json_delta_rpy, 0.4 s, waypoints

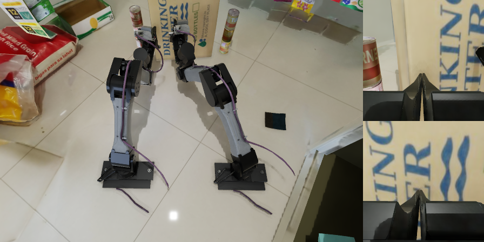R 620 52 236, 86 17 48, 18 -98 1, 0. L 608 147 207, 88 -16 44, -19 -98 2, 0. Camera -199 28 856, 45 -1 -89, 1 -100 2

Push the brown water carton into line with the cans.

{"right": {"position": {"x": -2.0, "y": -4.8, "z": 0.1}, "rotation": {"roll": -0.2, "pitch": 0.3, "yaw": 0.9}}, "left": {"position": {"x": -1.7, "y": -0.3, "z": 17.8}, "rotation": {"roll": -0.4, "pitch": -2.0, "yaw": 1.0}}}
